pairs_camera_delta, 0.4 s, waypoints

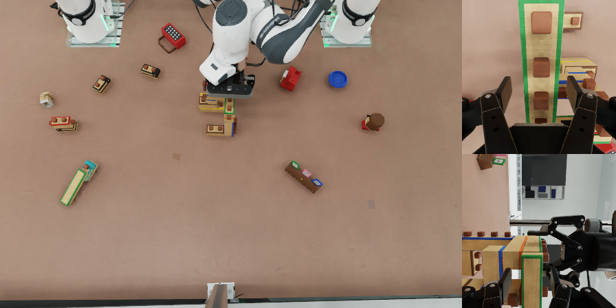R 1 -292 1020, -4 94 -32, 1 -32 -95, 51. L -1 -193 992, -1 32 95, -100 -4 1, 66. Camera 1050, 2 -32 -95

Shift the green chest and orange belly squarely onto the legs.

R: position x=+0 y=+0 z=+0 rotation rx=+0.0 ry=+0.0 rz=+0.1 grip=-1 | L: position x=+1 y=+0 z=+1 rotation rx=-0.1 ry=-0.1 rz=-0.3 grip=-40
